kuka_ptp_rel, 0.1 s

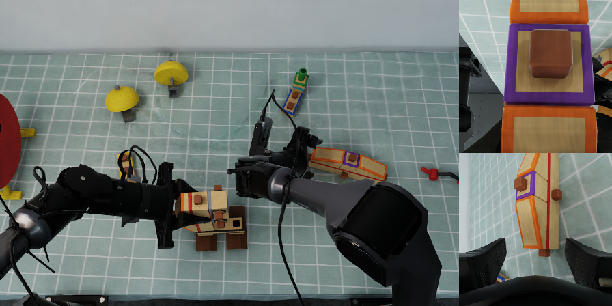R joints 48 117 -65 -53 68 16, 330 -174 59, 43 -62 -66, -74 18 -65, 69. L joints -23 75 -36 -70 49 -70, 186 51 159, 5 -79 -61, 100 6 1, 31. Camera -7 -3 852, 40 0 -92, 1 -100 0

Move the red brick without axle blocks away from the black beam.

R: GRIP(70.2)
L: PTP_REL {A1 -0.12, A2 -0.10, A3 0.02, A4 0.04, A5 -0.07, A6 -0.14}
L: GRIP(0.0)
